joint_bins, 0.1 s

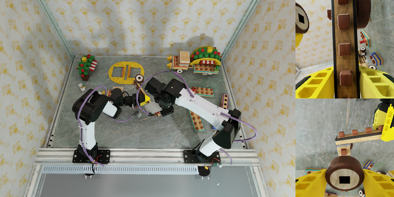R joints 52 90 89 -80 10 -63, 208 -80 204, 23 2 -97, 88 42 21, 51. L joints -24 115 37 78 58 104, 294 -5 130, 8 -100 -1, 24 3 -97, 31. Camera -165 3 954, 49 -1 -87, 0 -100 1

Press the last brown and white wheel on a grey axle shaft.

127 128 125 131 128 127 25 128 128 128 128 128 128 0
